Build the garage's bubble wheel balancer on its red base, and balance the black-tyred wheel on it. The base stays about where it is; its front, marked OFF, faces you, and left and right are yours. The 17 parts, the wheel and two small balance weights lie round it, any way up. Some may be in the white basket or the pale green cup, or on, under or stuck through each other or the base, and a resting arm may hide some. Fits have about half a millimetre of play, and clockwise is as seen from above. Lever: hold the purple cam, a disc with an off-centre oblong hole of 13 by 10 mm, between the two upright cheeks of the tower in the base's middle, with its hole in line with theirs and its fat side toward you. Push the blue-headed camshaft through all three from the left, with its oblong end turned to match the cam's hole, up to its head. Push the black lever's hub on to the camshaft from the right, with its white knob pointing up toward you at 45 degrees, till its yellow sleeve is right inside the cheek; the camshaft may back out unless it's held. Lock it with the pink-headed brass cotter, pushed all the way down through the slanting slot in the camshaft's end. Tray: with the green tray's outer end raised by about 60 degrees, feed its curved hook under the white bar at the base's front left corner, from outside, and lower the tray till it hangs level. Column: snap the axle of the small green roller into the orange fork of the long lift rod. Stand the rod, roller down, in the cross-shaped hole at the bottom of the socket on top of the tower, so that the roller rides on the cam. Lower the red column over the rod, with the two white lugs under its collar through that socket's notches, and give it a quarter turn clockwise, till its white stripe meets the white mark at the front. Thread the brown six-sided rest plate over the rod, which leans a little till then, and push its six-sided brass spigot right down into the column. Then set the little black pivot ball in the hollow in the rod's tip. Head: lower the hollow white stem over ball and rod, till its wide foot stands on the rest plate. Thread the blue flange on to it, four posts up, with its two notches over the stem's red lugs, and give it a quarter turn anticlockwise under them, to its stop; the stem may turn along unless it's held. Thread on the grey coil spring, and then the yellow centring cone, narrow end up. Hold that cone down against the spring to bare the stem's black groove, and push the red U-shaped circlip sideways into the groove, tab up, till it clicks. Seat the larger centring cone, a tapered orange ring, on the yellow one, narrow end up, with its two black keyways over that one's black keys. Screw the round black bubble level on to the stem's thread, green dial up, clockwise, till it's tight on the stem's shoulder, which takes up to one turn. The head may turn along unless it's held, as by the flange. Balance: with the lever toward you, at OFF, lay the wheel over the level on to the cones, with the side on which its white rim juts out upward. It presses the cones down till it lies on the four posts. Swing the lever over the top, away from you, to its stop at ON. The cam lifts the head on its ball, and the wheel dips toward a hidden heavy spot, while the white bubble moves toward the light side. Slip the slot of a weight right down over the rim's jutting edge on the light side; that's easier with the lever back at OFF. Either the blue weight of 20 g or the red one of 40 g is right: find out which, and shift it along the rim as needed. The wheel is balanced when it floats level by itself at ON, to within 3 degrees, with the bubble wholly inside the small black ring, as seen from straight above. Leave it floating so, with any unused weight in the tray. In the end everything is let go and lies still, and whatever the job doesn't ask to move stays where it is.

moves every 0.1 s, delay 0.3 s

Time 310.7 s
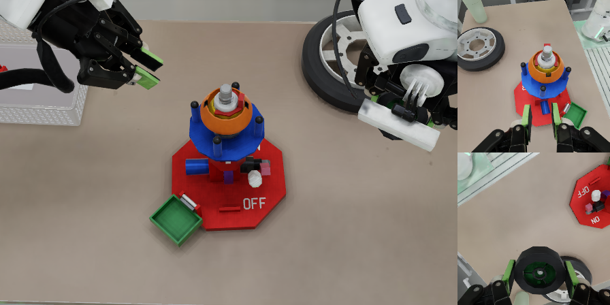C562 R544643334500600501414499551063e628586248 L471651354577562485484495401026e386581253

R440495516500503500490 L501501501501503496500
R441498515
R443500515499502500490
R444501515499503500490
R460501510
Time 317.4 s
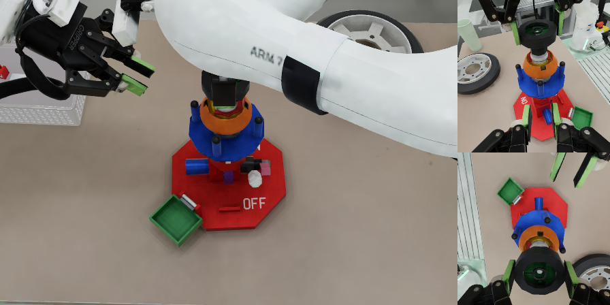C562 R495647347499600501515499599063e582583264 L469654355584549477473500404026e388581260

R500502499499544500490
R500502498499544500490
R499502498499543500490
R499502498499542500490
R499502498499543500490
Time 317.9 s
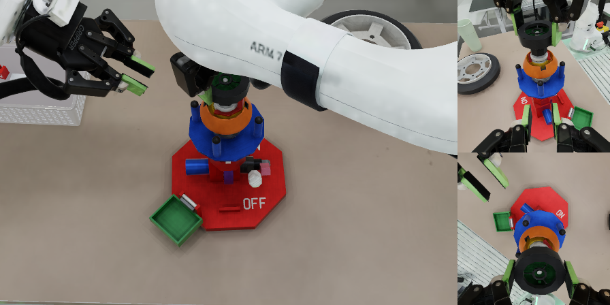C562 R495647348499600501584500554063e582583264 L469654355584550477473500404026e388581260

R499502498499544500490
R499502498499543500490
R499502498499543500490
R498502498499543501490
R498502498500543501490
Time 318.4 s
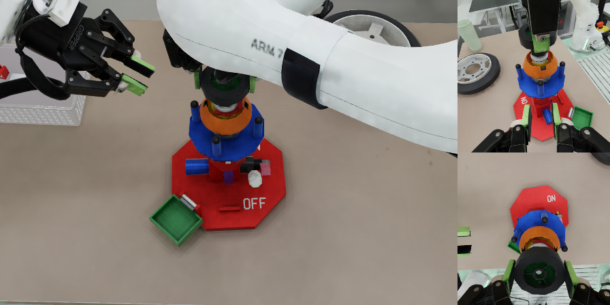C562 R496647348500600501594500465063e582583264 L469654355584550477473500404026e388581260

R499502498500543501490
R499502499500543500490
R499502499499542500490
R499502499500531500490
R499502499500520500490
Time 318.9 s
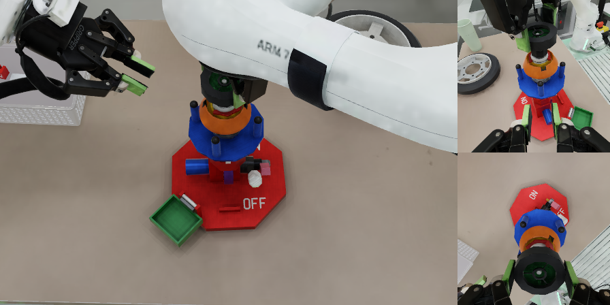C562 R496648348500600501537501407063e583583264 L469654355584550477473500404026e388581260

R499502499500509500490
hold
hold
hold
hold
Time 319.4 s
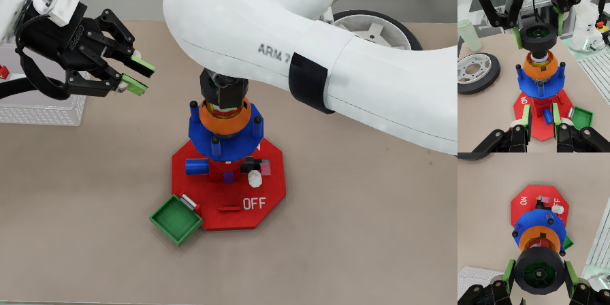C562 R496648347500600501512501401063e583583264 L469654355584550477473500404026e388581260

hold
hold
hold
R499501500500500500515
R499501500500500500515
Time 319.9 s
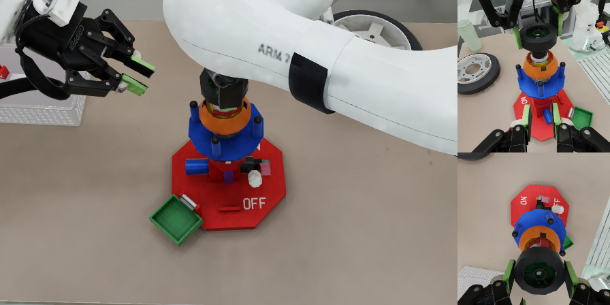C562 R496648347500600501512501401063e583583264 L469654355584550477473500404026e388581260

R499501500500500500515
R500500500500500500511
R501497500
R501498499
hold
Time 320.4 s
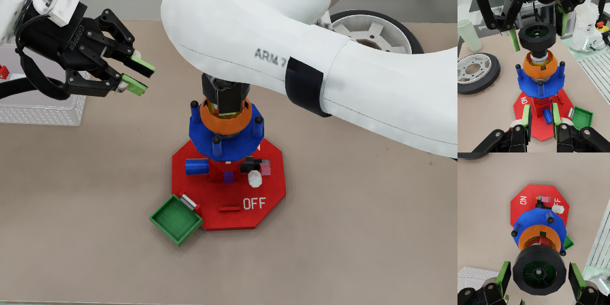C562 R495649347500600501512501401078e583583264 L469654355584550477473500404026e388581260

hold
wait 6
R500499500500491500500
R500499500500483500500
R500500501500474500500
R500501501500467500500
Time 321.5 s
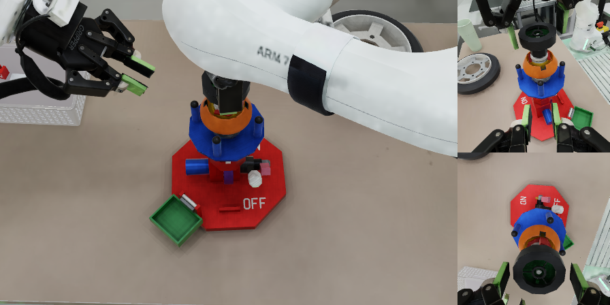C562 R496648347500600501521501402078e583583264 L469654355584550477473500404026e388581260

R500501501500475500500
R500501502500484500500
R500500501500493500500
hold
hold
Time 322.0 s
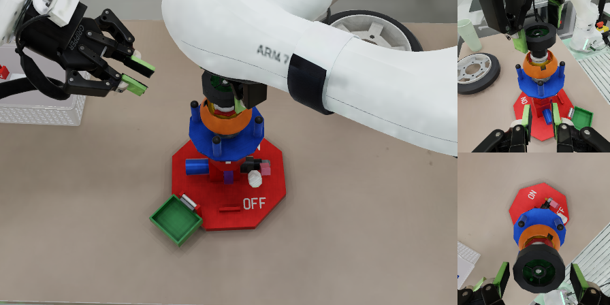C562 R496648347499600501560501420078e583583264 L469654355584550477473500404026e388581260

hold
R499501501500500500460
R499501501500500500460
R499500501500500500460
R500500500500500500460
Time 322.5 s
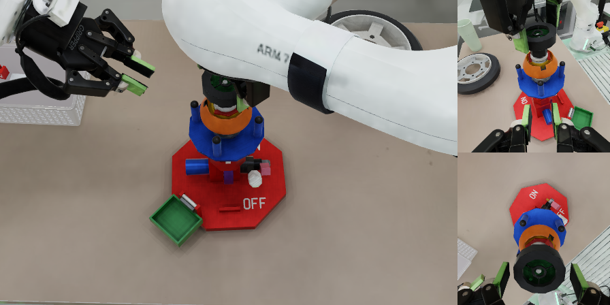C562 R496648347500600501560501420071e583583264 L469654355584550477473500404026e388581260

R500500500500500500460
R500500500500500500460
R500500500500500500460
hold
hold
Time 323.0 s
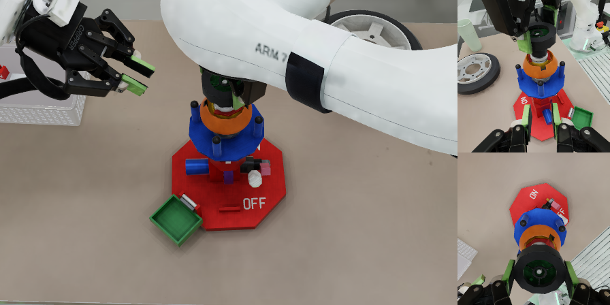C562 R495648347500600501560501420063e583583264 L469654355584550477473500404026e388581260

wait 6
L503502499
L506504498
L514508497
L519511497
L517510498
L511506499
L503501500
hold
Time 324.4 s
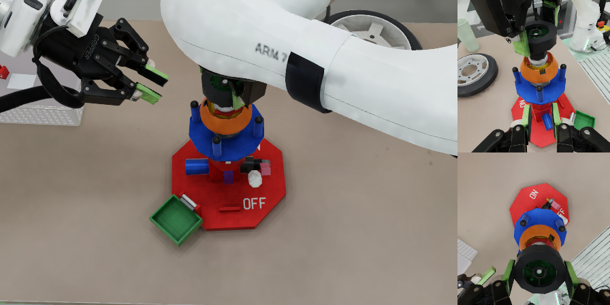C562 R495648347500600501560501420063e583583264 L475659353583550477473500404026e389581260

hold
hold
hold
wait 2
L505502499
L509505498
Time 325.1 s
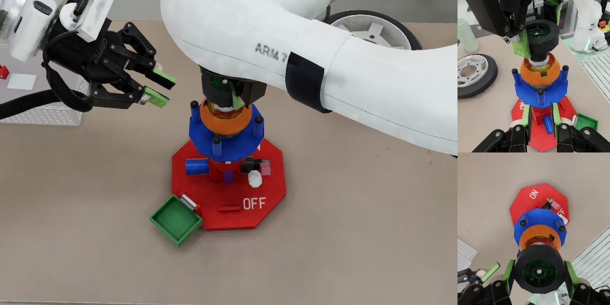C562 R495648347500600501560501420063e583583264 L476659353584549477473500404026e391581261

L516509497500501500500
L520512496
L519511497
L516509497
L509505498
L506504499
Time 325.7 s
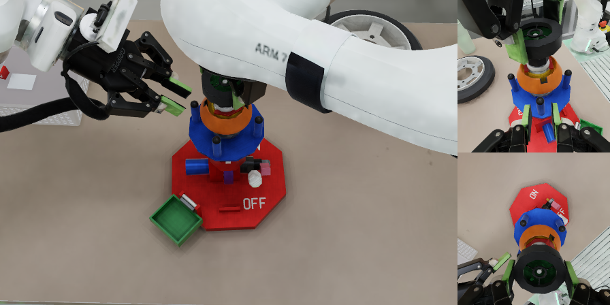C562 R495648347500600501560501420063e583583264 L484663351583550476472500404026e393582263

L503501500
hold
L501500500500500500474
L501500500500500500474
L501500500500500500476
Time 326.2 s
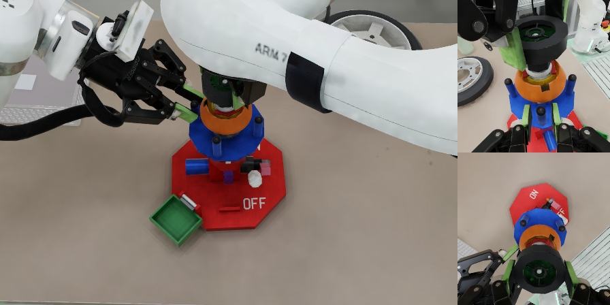C562 R495648347500600501560501420063e583583264 L486665351584549476473500404026e394582263

L501500500500500500485
L501500500500500500487
L501500500500500500487
L501500500500500500487
hold
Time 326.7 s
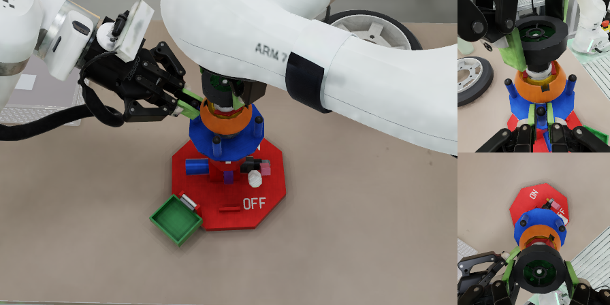C562 R496648347500600501560501420063e583583264 L487665351584549476473500404012e394582263

hold
hold
hold
R500500500500500500515
R500500500500500500515
R500500500500500500515
R500500500500500500511
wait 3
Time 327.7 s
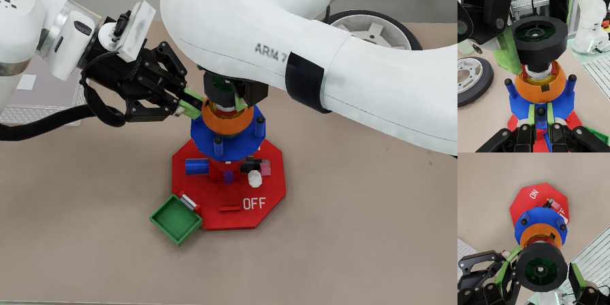C562 R495648347499600501560501420078e583583264 L487665351584549476473500404012e395582264

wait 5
R500500500500498500500
R500500500500497500500
R500500500500485500500
R500500500500473500500
R500500500500463499500
R500500501500456499500
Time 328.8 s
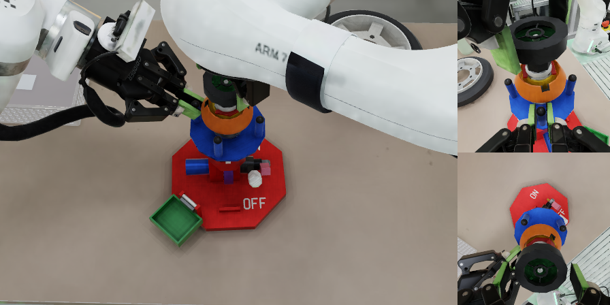C562 R495648347499600501568501427078e582583264 L487665351584549476473500404012e395582264

R500500501500456500500
R501499501500457500500
R501499500500470500500
R500499500500482500500
R500500500500491500500
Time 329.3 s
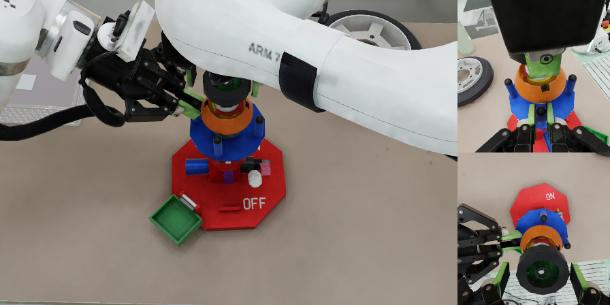C562 R495648347499600501600501500078e581583264 L487665351584549476473500404012e395582264

hold
hold
hold
R500499500500500500460
R500499501500500500460
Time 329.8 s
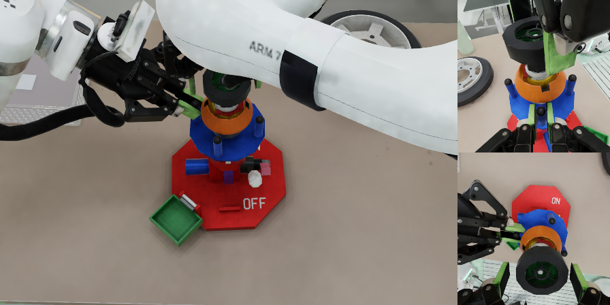C562 R495648347499600500599501512078e581583264 L487665351584549476473500404012e395582264

R500499500500500500460
R499500500500500500460
R499501500500500500460
R499501500500500500460
R499501500500500500460
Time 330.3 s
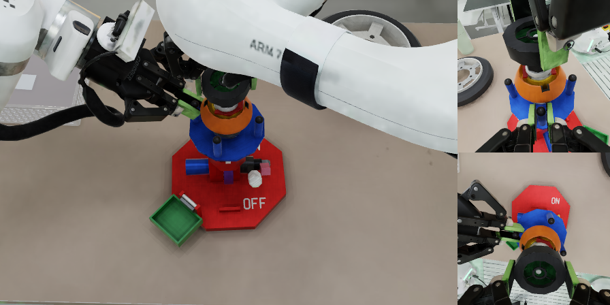C562 R496648347499600500599500512063e581583264 L487665351584549476472500404012e395582264

hold
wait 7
R500501500500503500490
R500501500500506500490
R500501500500511500490
R500501500500515500490
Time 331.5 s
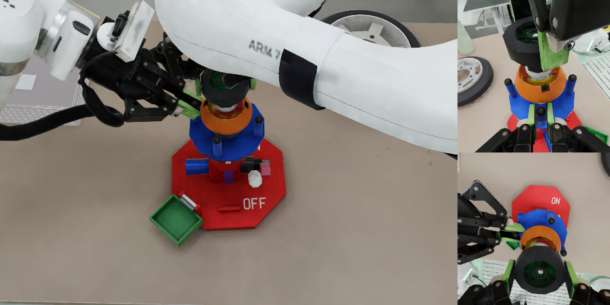C562 R495648347500600500599500510063e581583264 L487665351584549476473500404012e394582264

R499501499500516500490
R499501499500517500490
R499501499500517500490
R499501499500517501490
R499501499500517501490
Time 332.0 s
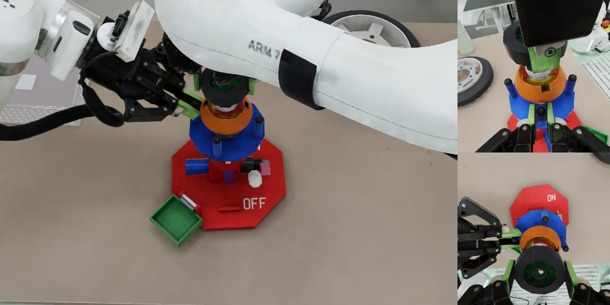C562 R496648347500600501598500480063e581583264 L487665351584549476473500404012e395582264

R499500499500517501490
R499500499500517501490
R499500499500516501490
R499500499500516501490
R499500499500517500490
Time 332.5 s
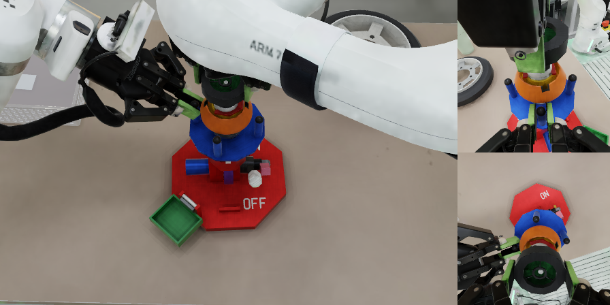C562 R496648348500600501588500452063e582583264 L487665351584549476473500404012e395582264

R499500499500517500490
R499500499500517501490
R499500499500517501490
R499500499500517501490
R499500499500516500490
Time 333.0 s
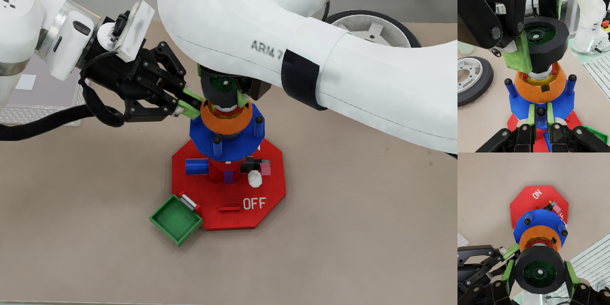C562 R496648348500600500568500427063e582583264 L487665351584549476473500404012e395582264

R499500499500516500490
R499500499500517501490
R499500499500517501490
R499500498500517501490
R499501498500517500490
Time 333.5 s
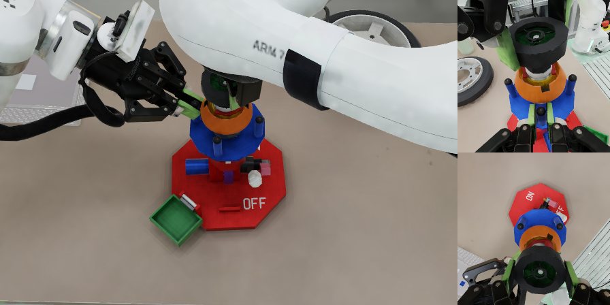C562 R496648348500600500539500408063e582583264 L487665350584549476473500404012e395582264

R500501499500517500490
R500501499500517500490
R501501499500513500490 L500500498
R501501499500509500490 L499501496
R501501500500505500490 L499501496
